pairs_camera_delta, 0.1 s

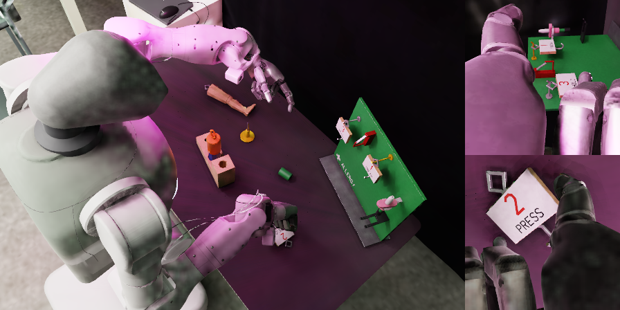R 151 241 1173, 27 79 55, -81 49 -31, 79, tips -60 -52 201, -58 -147 200, -26 -78 97, -6 -81 91, 13 -87 80. L 128 -144 1124, 9 94 -34, 65 21 73, 84, tips -61 52 195, -65 151 194, -28 80 95, -8 83 91, 11 89 81. Camera 1156, 0 -51 -86

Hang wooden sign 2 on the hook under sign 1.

R: position x=+0 y=+1 z=+2 rotation rx=+0.1 ry=+0.0 rz=+0.0 grip=-1 | L: position x=+0 y=+0 z=+0 grip=+2 thumb thumb_x=+0 thumb_y=+0 thumb_z=+0 index index_x=+0 index_y=+0 index_z=+0
